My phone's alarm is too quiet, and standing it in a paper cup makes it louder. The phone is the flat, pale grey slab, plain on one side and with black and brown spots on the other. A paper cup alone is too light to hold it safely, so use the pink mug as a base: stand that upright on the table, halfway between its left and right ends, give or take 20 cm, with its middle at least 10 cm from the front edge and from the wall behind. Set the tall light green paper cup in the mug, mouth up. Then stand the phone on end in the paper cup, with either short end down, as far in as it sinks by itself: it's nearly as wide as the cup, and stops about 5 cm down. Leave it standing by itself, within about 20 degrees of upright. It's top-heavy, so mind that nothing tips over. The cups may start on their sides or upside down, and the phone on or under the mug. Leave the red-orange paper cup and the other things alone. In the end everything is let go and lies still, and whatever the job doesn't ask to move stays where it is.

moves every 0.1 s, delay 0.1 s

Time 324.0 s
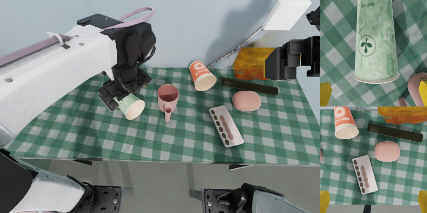C562 R576565306501589546600500498094 L476606318483597516572501570093

L494533506
L493537505499500501500
L492531503497500502500
L490529502496500502500
L491528503496500502500
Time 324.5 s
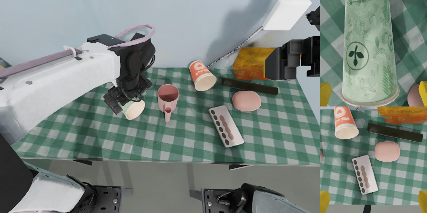C562 R576565306501589546600500498094 L476615320485597520571497570093

L491528503496501502500
L491526501495501502500
L492522501496501502500
L493520501496501502500
L493519501496501502500
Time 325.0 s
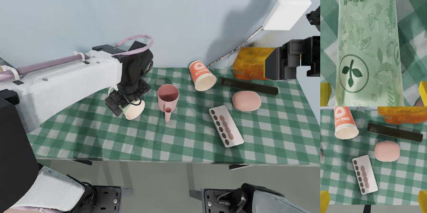C562 R576565306501589546600500498094 L475622321484597520571497571093

L493519501496501502500
L493518500496501502500
L493518500496501502500
L493515500496501502500
L493513500496501502500
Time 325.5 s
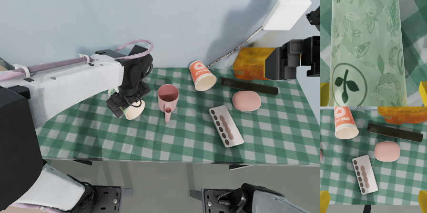C562 R576565306501589546600500498094 L475626322484597520571497571093

L494511500496501501500
L494510500496501501500
L494510499496501501500
L495510499496501501500
L496510499496501501500
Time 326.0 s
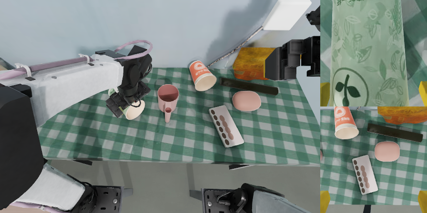C562 R576565306501589546600500498094 L474626322484597520571497571093

L496510499497501501500
L496510499497501501500
L496510499496501501500
L496509499496501501500
L496509499496501501500
L496509499497501501500
L496509500497501501500
L496509499496501501500
L496508499496501501500
L496508500496501501500
L496508500497501501500
L496508500497501501500
L496509499496501501500
L496508500496501501500
L496508500497501501500
L496508500497501501500
L496508500496501501500
L496508499496501501500
L495511500497501501500
L494514500497501501500
L494515499496501501500
L493513498496501502500
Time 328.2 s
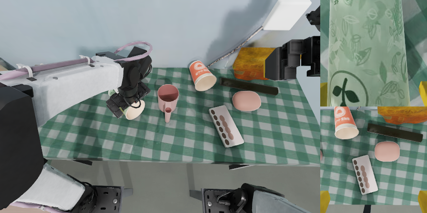C562 R576565306501589546600500498094 L474627322484597520571497571093

L494512499496501502500
L495511499496501501500
L495510499496501501500
L495510499496501501500
L495510499496501501500
L495510499496501501500
L495510499496501501500
L495510499496501501500
L497508499
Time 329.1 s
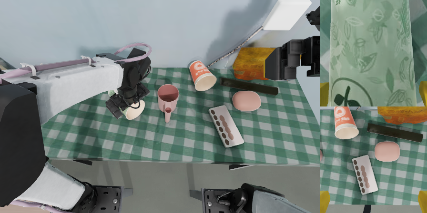C562 R576565306501589546600500498094 L473629322484597519571498570093

L499504499
hold
hold
hold
L501501500500499500495
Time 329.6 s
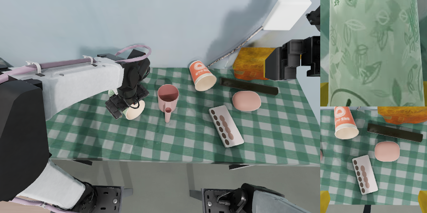C562 R576565306501589546600500498094 L472630322483597517572501570093

L501501500500499500495
L501500500500499500492
L501500500500499500492
L501500500500499500492
L501500500500499500492
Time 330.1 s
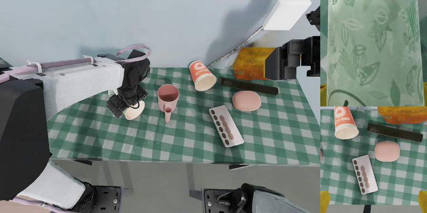C562 R576565306501589546600500498094 L472631322483597517572501570083

L501499500501499500492
L501499500501499500492
L501499500500499500495
L501499500500499500506
hold
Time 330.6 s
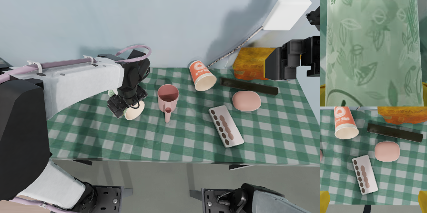C562 R576565306501589546600500498094 L472631322483597517572501570079

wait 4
L501499502
L501499502
L501499502
L501499502
L502489502
L502478502501500499500
L507464504500499495500
L512454507501498491500
L520449510501495485500
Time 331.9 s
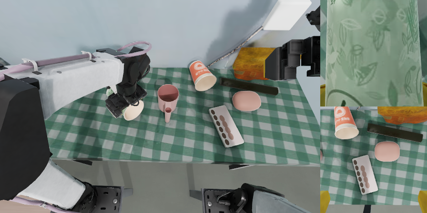C562 R576565306501589546600500498094 L472628320481598512571505570079

L524449509499492481500
L527450507497490477500
L529454506496489476500
L530459504494489476500
L531463503491489476500
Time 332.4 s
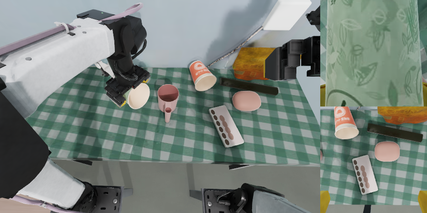C562 R576565306501589546600500498094 L480609322502600504563496578079

L531465503490489476500
L531465503490489475500
L531466503490489475500
L531466502489490476500
L531468502488490476500
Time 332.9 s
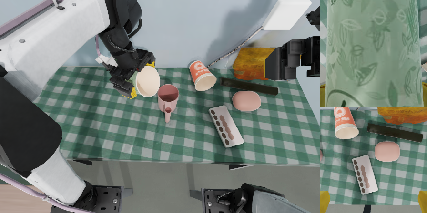C562 R576565306501589546600500498094 L489597323528596491549494587079

L530469502488490476500
L529471503487489476500
L528472502487489476500
L527474503486490476500
L526474502486490476500
